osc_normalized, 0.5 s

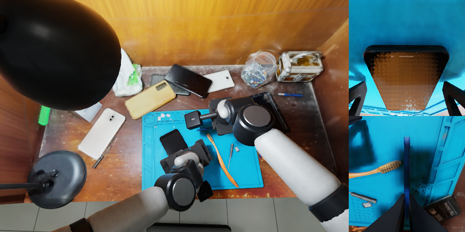R 570 -59 56, 0 0 -100, 98 19 0, 5. L 475 53 21, 29 16 -95, -49 87 0, 89. Camera 373 69 635, 37 2 -93, 2 -100 -1

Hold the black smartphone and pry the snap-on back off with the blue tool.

[0.000, 0.000, 0.000, 0.000, 0.000, 0.000, 0.98, -0.002, 0.010, -0.011, 0.000, -0.005, 0.008, -0.12]
